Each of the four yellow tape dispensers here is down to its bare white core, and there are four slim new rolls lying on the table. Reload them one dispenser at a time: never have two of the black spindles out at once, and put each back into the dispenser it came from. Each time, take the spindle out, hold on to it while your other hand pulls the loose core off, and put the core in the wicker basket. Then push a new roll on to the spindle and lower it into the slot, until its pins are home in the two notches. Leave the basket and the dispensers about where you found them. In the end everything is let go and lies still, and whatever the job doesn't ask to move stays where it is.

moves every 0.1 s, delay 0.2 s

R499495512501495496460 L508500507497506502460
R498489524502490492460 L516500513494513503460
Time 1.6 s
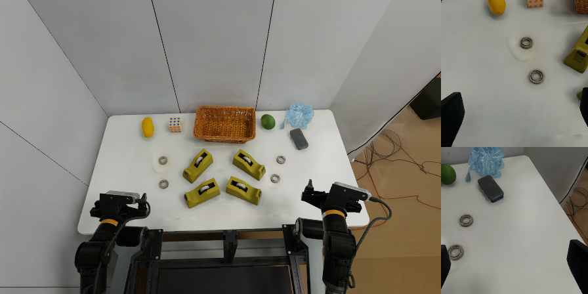C559 R584678323526548584596494474100 L422682316498557582600503500100

R490483544504482485460 L531502523490523505460
R484478557506476479469 L543501530488531506463
R471479562508471476482 L554505533487536507476
R460480562510468476494 L561509533487537506492
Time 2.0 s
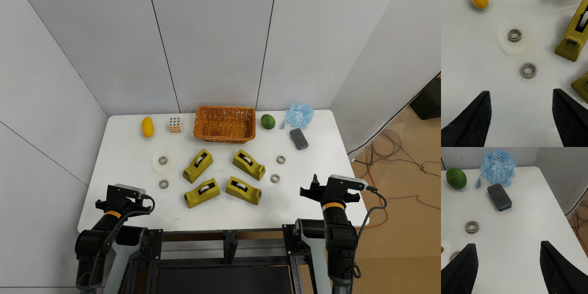C559 R581674334516543589598484490040 L429685321511568573598507479037

R448485554511467477500 L564516528488536506500
R440489548512466479500 L566521524489535505500
R431494536512465481500 L565527517490533505500
R427498527513465483500 L564532512490531506500
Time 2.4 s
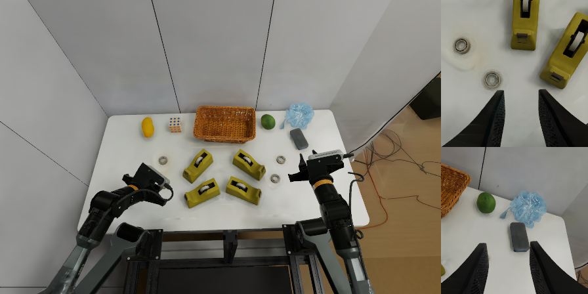C559 R566670351490532594590462522034 L448691331531581549579507440029

R423502515513465486500 L560535505491528506500
R422505506512465488500 L556538501492526505500
R423507495512465490500 L545534498494521504500
R426509487511466492500 L536528497496516503500
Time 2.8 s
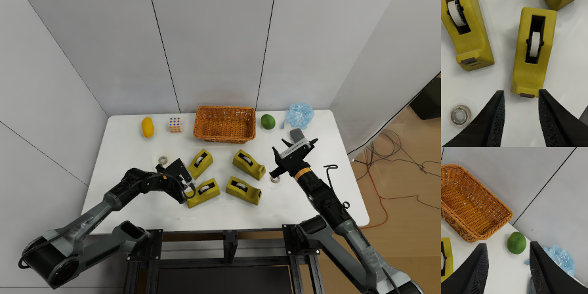C559 R541671357458524588568445548034 L467705333536590525554501416029

R438509483509471495500 L522514499498509501500
R450508482507476497500 L513505501500504500500
R470505488505485498500 L507499502
R485502493503492499500 L506498502
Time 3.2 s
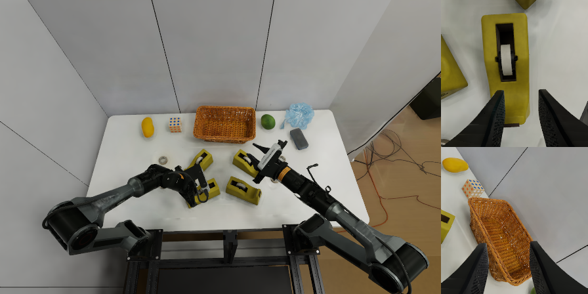C559 R521673353433520571546435561034 L474712332536592515542498409029

R493502497501497499500 L505498503
R496502499 L504498503
R497502499 L503499502
R498502500 L502499501
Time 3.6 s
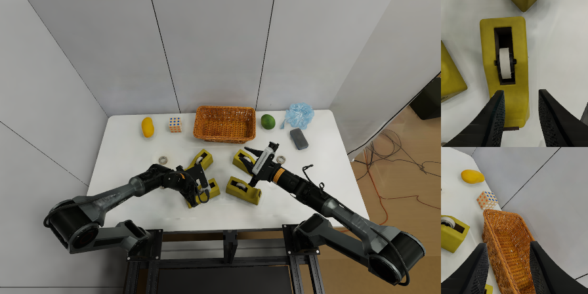C559 R517674351429519568542434563034 L475712332537592516542499409029

R499502500
hold
hold
hold
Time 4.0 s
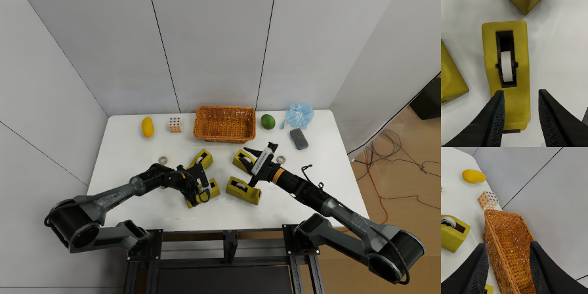C559 R517675351429520567541434563034 L476712333537592516542499409029

hold
L502508505
L504517510499498500500
L505525515500497500500
L506530518500495499500
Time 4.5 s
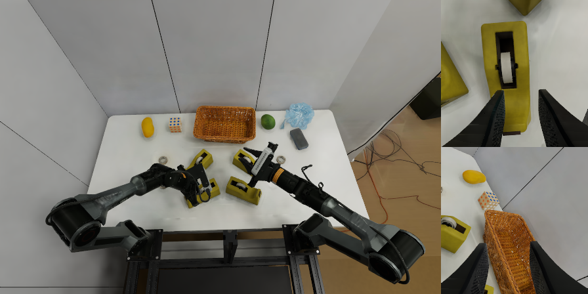C559 R517675351429520567541434563034 L477714333537592515541499409029

L505528514500496500500
L504524509
L500514504
L498507501
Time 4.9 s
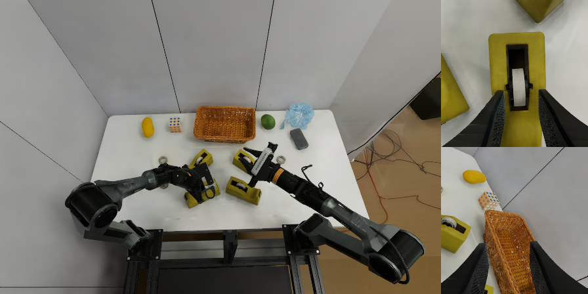C559 R517675351428520567541434563034 L480722338537591517545498411029

L497504499
L496503498
L496503498
L496503498
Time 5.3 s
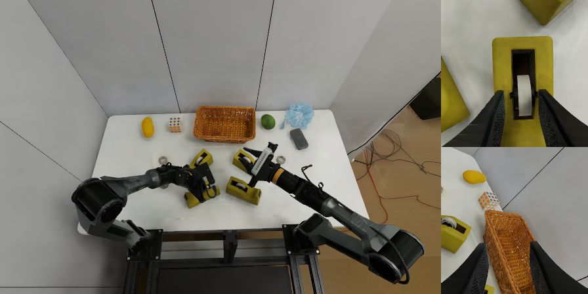C559 R517675351428520567541434563034 L480724339537591517545498411029

L497502498
L498501499
hold
hold
hold
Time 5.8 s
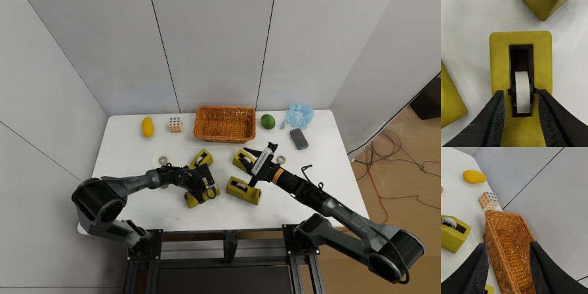C559 R517675351428520567541434563034 L479724338536592516545498411029

L500500500501500500471
L500500500501500500471
L500500500500500500487
L500500500500500500491
L500500500500501500491
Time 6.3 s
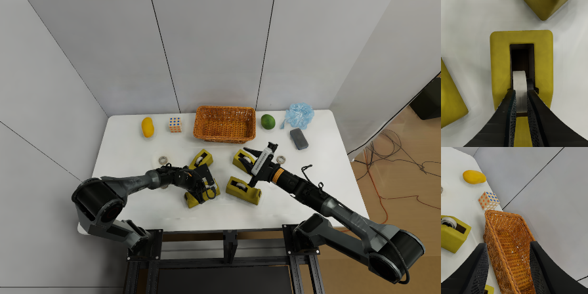C559 R517675351428520567541434563034 L479724339536592517545499411010

L500500500500500500491
L500496500501500499491
L500492500502500498491
L500485499504500496491
L500480499505500495491
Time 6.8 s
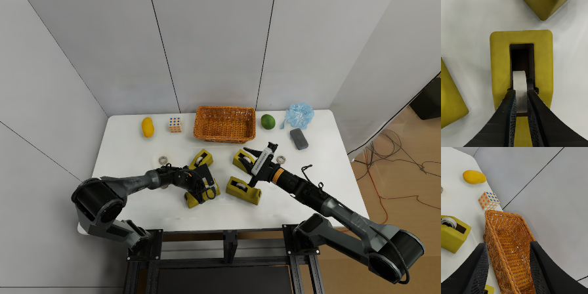C559 R517675351428520567541434563034 L479724338537591518545499411010

L500475499507500494491
L499472499508500493491
L500465501506497494491
L501459504504495495491
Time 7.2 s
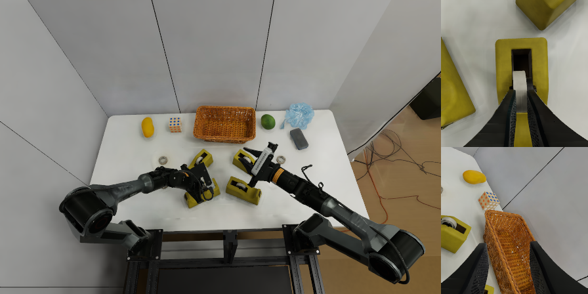C559 R517675351428520567541434563034 L479716338542587525545503411010

L504452517502487495491
L506445529503482493491
R488503505502497502500 L508446543504477491491
R477507510504495504500 L508450551504474491491
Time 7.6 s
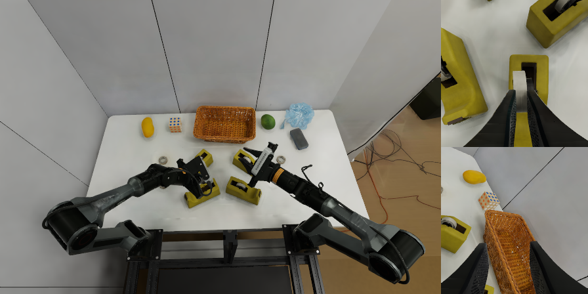C559 R517675351428520567541434563034 L480702343544583534556504417010

R467507514507493507500 L512453548503475491491
R464507516509492509500 L514455542502477492491
R465505516509492510500 L516462523502483495491
R466501516509493510500 L518468507501488496491
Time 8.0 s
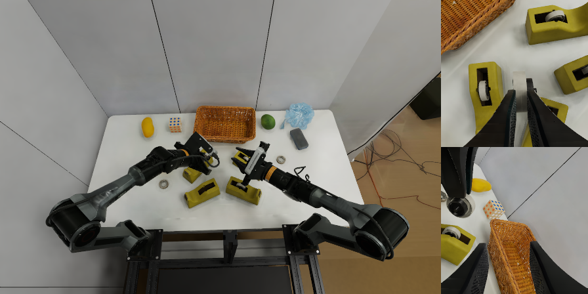C559 R507680355423514562539434564034 L483686359540577550577501436010

R477496511507496507500 L512482500500494498491
R489493506505499504500 L505492500500497500491
R497493503503500502500 L502497501
R499494503 L502498500
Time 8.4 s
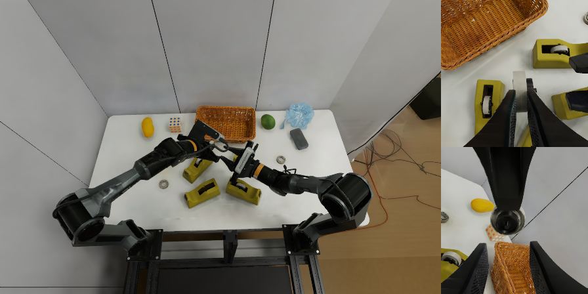C559 R499682358418505557540433563034 L487679361538575554583500444010

R499495503 L502497501
R499495502 L502497501
R499496502 L502498501
R500497502
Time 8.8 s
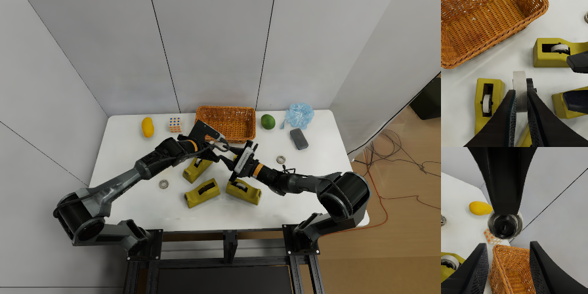C559 R499681358418504557540433563034 L487678361537575554583500444010

hold
hold
hold
hold
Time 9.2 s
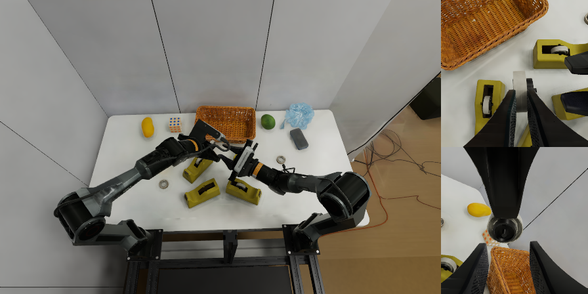C559 R498681358418503557540433562034 L488678361537575555583500444010

R494501502
R488502505
R483502509
R482502511
R485502510
R488503509
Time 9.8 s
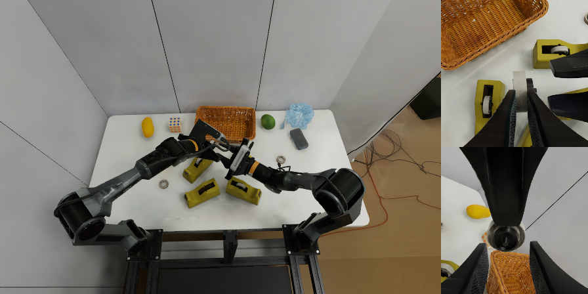C559 R494681361418502557541433562034 L488678361537575555583500444010

R493504505
R497505502
R499505500
R500505500
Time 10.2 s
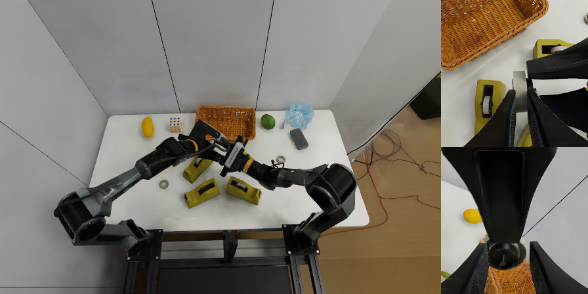C559 R491680363418501557541433561034 L488678361537575555583500444010

R500505500
R500505500
R500504500
R500503500
hold
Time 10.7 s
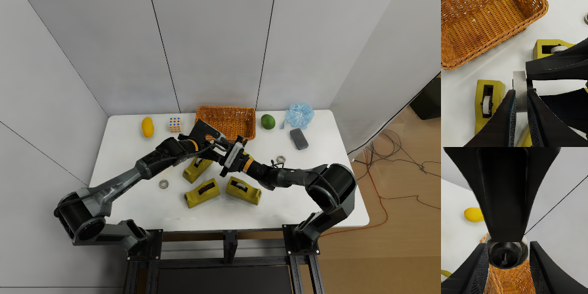C559 R491681363418502557541433562034 L488678361537575555583500444010

hold
hold
R500500500500500500466
R500500500500500500466
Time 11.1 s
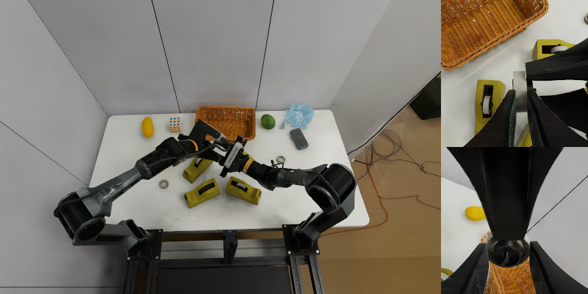C559 R490681363418503557541433562034 L488678361537575555583500444010

R500499500500500500478
R500500501500500500478
R500500501500500500478
hold
L493500505
L486500510
L477501522500499500491
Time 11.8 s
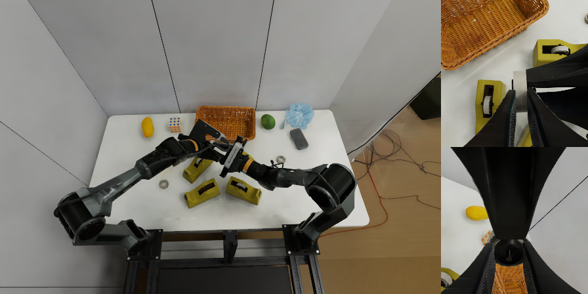C559 R490682363418503557540433562023 L488678362536575555583501444010

L471502532499499500491
L486509546498497501491
L505515557497495501491
R509497495500501499490 L521520562495493502491
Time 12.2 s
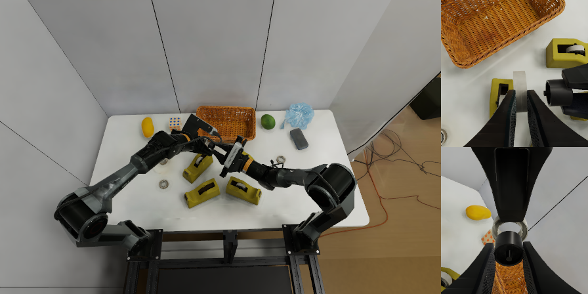C559 R490682363418503557540433562023 L480680371535577554584500446010

R519495490499502498490 L526522564494492503491
R528493486497504496490 L525524564493490503491
R533493484496505495490 L523526562492489504491
R535495484495506495490 L519535557491488505491
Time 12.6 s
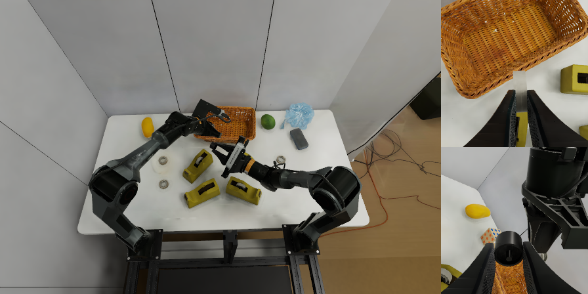C559 R495680361419505559540432561023 L489688392529581551588499452010

R535496484494506494490 L516542552491488505491
R535497484494506494490 L509554541492489505491
R535497483494506494490 L503563531492490505491
R534498484494506495490 L498562521494491504491
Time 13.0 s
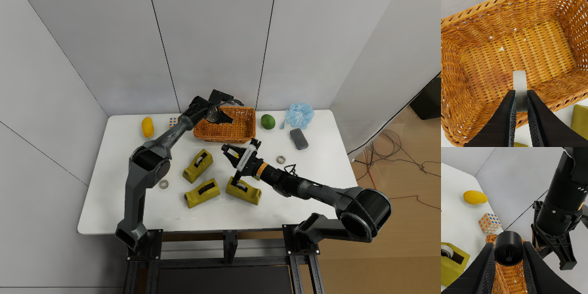C559 R506676356424512563540433562023 L497702410519587545593499463010

R532498485495505496490 L495558515495492503491
R522501490496503497490 L494543512497495502491
R511503494498501498490 L495530512500497500491
R505504497 L496513510
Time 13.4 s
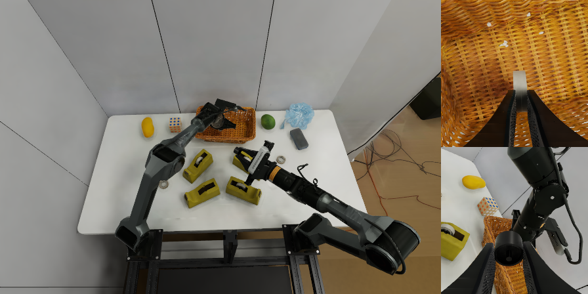C559 R515674352428518566540433562023 L497725414511592539595501470010

R503502498 L496502508502498499491
R503502499 L496498505502499499519
R503502498 L496498504501499500519
R502502499 L495498504501499500513
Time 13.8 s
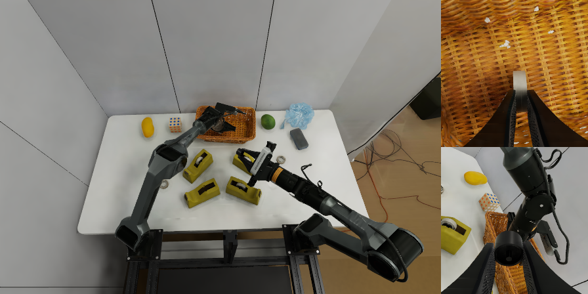C559 R516675351428519566539433563023 L497728415511591539596500471014

L495497504
L496498503
L497498502
L499498501
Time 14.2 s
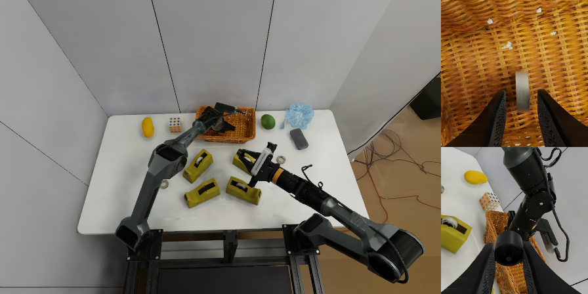C559 R516675351428520566540433563023 L496728416511591540596501472027

hold
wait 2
L500484497
L500470494
L495451485500501500500
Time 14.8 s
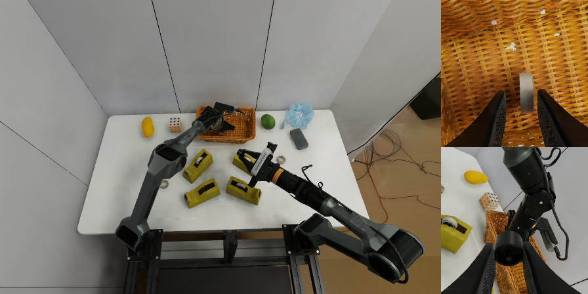C559 R516675351428520566540433563023 L496728416511591540596501472027

L491438477501503500500
L477448463501504499527
L464465451500506499527
L453488446500505499513
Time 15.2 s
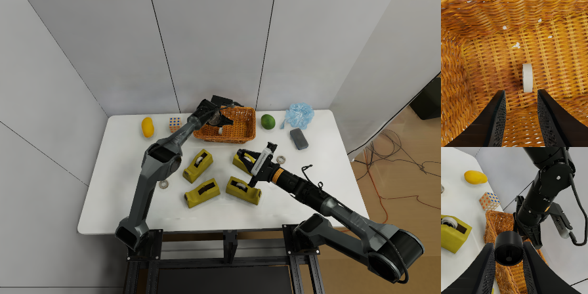C559 R516675351428520566540433563023 L492709411512590543596501472040

L448501447501504498500
L446506448502502498500
L446507449502501498500
L447506449502500498500
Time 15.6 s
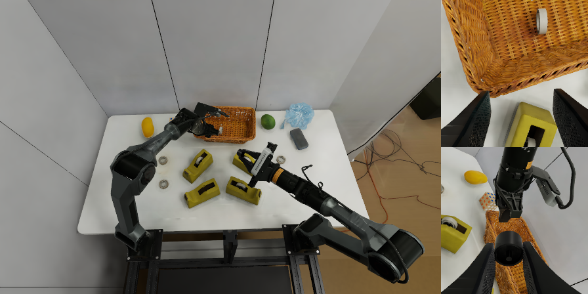C559 R516675351428520566540433563023 L475706391514590542595500468053

L447506449503498498500
L447507449503496498500
L446508449503495499500
L449517451502493499500
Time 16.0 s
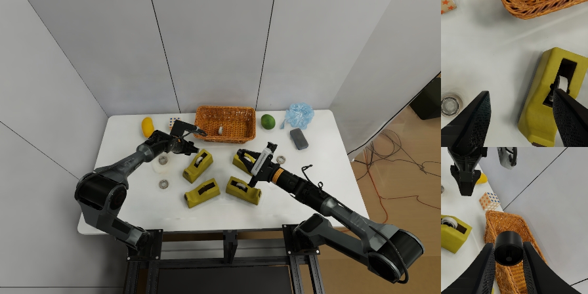C559 R516675351428520566540433563023 L456707372515588545596499470053

L452527453502492499500
L463544462502493500500
L473557470502495500500
L486554482502497500500
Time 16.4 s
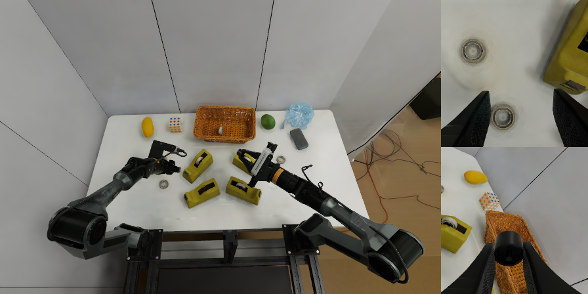C559 R516675351428520566540433563023 L439715355511587548598499479053

L493548491
L498529498
L499513501
L500505501
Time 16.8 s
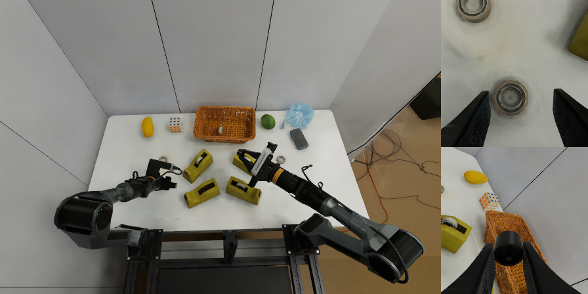C559 R516675351428520566540433563023 L436731350510586550598500482053

L500504499
L500505498
L499505497
L500504498
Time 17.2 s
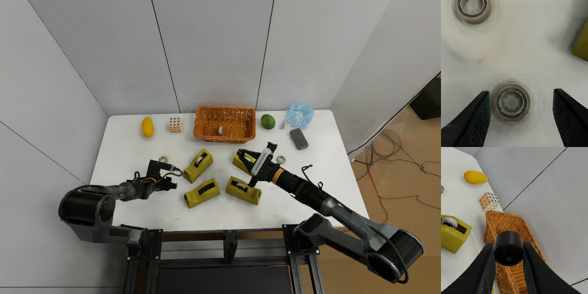C559 R516675351428520566540433563023 L436731350510585551598500482053

L500502499
hold
hold
hold
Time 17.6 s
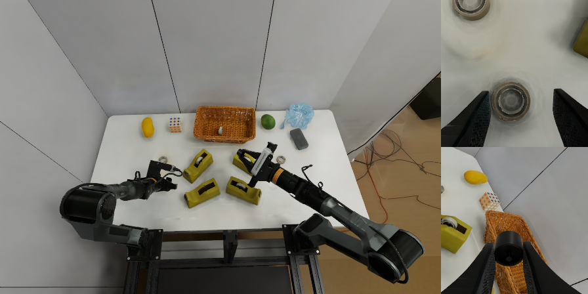C559 R516675351428520566540433563023 L436732350510586550598500482053

L497506501500499500500
L494512503500498500500
L493518503500497500500
L493520504501497500500
L496517503
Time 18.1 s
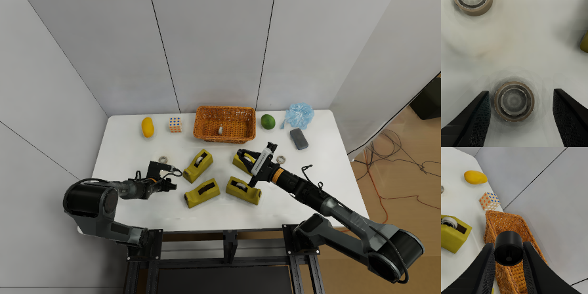C559 R516675351428520566540433563023 L434736350509586550599500484053

L498513503
L499507502
L499503501
hold
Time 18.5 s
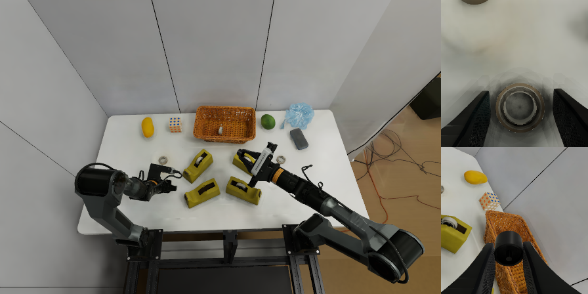C559 R516675351428520566540433563023 L434741351508586550599500485053

hold
hold
L499500500500499500480
L499500500500499500480
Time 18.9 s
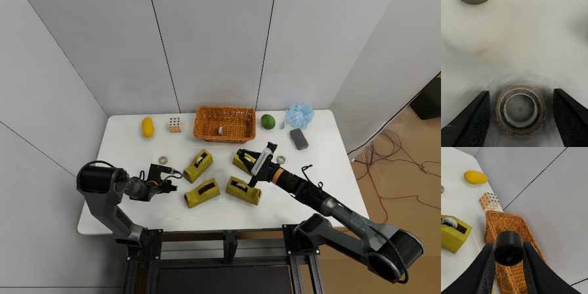C559 R516675351428520566540433563023 L434741351508586551599500485053

L499500500500500500490
L500500500500500500494
L500500500500500500494
L500500500500500500494
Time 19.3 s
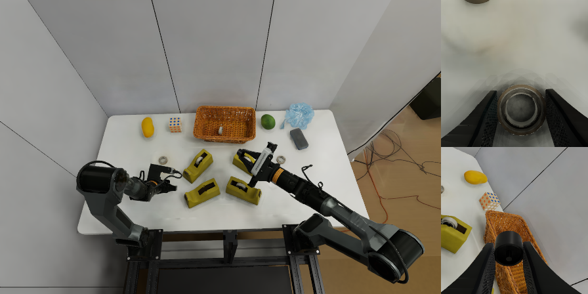C559 R516675351428520566540433563023 L433741351507586551599500486040

L501500500500501500504
L501487500504499499500
L500473501509498497500
L503452501514492491500
L506439501516486485500
L516433500513482475500
L525433499510481468500
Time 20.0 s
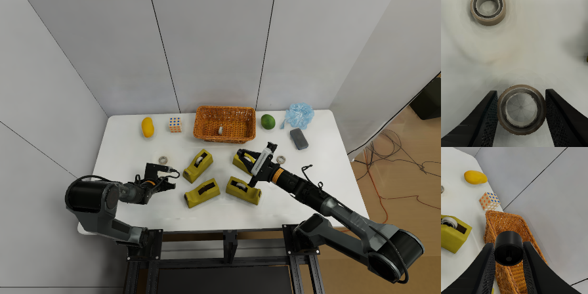C559 R516675351428520566540433563023 L434728352509576564600495492040

L537439498501483462500
L545442500494485458500
R492498496501496502490 L550446499487487457500
R484497492503491503490 L551450498482488457500
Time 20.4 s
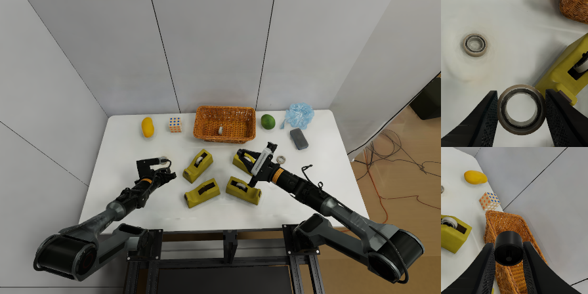C559 R516675351428520566540433563023 L444708353521566572591460510040

R479497490505486505490 L552452497478490459500
R476497488507482505490 L552452497476492460500
R476497487507480506490 L555452494473495462500
R476497486507480506490 L558453492470498463500
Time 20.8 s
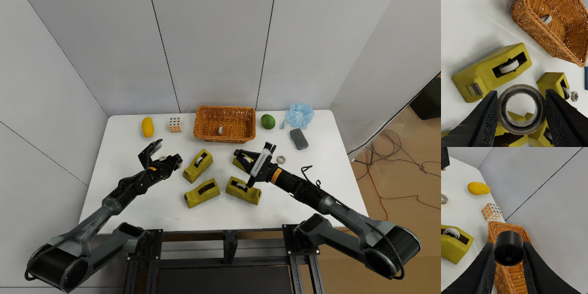C559 R512674349421513559536432564023 L460692354542565564561428533040

R475496485506481506490 L562457486469503467500
R474496485506482505490 L564460481470507471500
R482496490505488503490 L556468479476510479500
R489495494503493502490 L547475479482510485500
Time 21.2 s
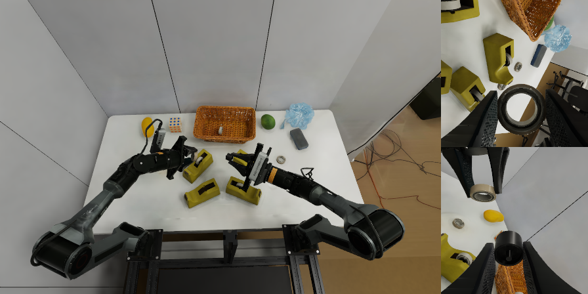C559 R505674345410505543528430566023 L478678353566561544531424558040

R494497497502496501490 L529484485489507491500
R496498498 L516490490495504495500
R496498498 L508493494498503497500
R496498498 L505494496499502498500
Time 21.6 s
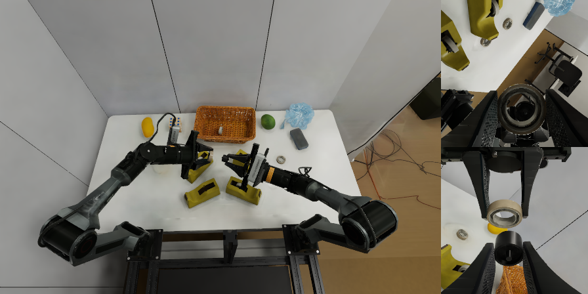C559 R503673344408503539526429566023 L489674349575558531526430566040

R497499498 L504494497
R498499499 L504494497
L503495497
L503497498
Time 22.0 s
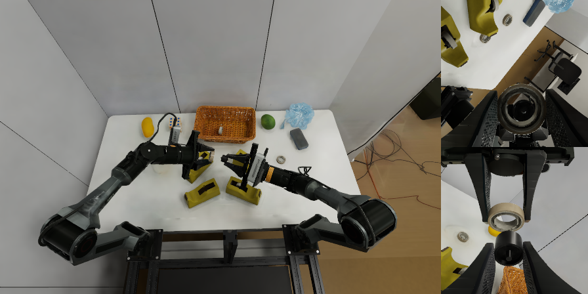C559 R502673344407502538525429566023 L490673349576557530526430566040

L502498499
hold
hold
hold
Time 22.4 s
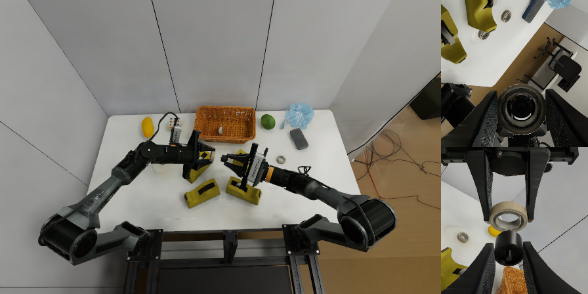C559 R502673344407502537525429566023 L490672348577557529526430566040

hold
L507500497
L514500495
L517500495
L515500497
